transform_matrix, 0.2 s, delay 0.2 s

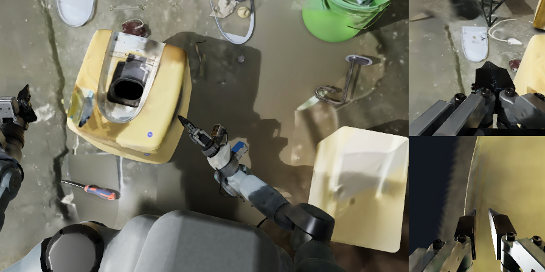R 385 157 278, 42 77 48, 22 43 -88, 15. L 337 568 433, 88 24 -42, 26 -97 0, 0. Camera 104 17 1443, 20 5 -98, 23 -97 0
right matrix: 0.880 0.224 0.419 0.385 -0.475 0.427 0.769 0.157 -0.007 -0.876 0.482 0.278; gripper: 0.015
left matrix: 0.403 0.262 0.877 0.337 0.112 -0.965 0.237 0.568 0.909 0.003 -0.418 0.433; gripper: 0.000

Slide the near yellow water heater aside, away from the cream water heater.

right matrix: 0.902 0.202 0.382 0.345 -0.432 0.428 0.794 0.158 -0.003 -0.881 0.473 0.276
left matrix: 0.404 0.262 0.876 0.337 0.113 -0.965 0.237 0.568 0.908 0.003 -0.419 0.433
